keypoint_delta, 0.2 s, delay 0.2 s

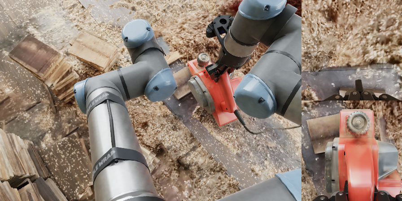R 219 651 339, 1 100 -1, 92 0 39, 33. L 34 748 334, 22 97 -4, -50 15 85, 0. Camera 811, 0 93 37, 100 0 0

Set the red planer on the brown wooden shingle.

R474494518527500513466501490 L500500500500500500500500500
